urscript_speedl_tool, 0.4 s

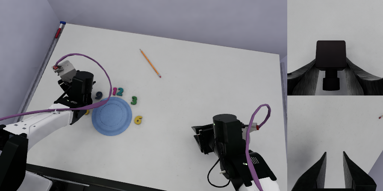R 194 658 118, 2 85 52, -25 -50 83, 31. L -291 724 331, -51 47 72, 83 2 56, 38. Camera 779, 0 93 36, 100 0 0

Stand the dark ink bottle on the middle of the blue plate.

speedl(in_tool([0.017, 0.094, 0.108, -0.27, -0.03, -0.67]), a=5) # right
rq_move(171) # right
speedl(in_tool([-0.055, 0.028, -0.082, 0.01, -0.74, 0.01]), a=5) # left
rq_move(255) # left
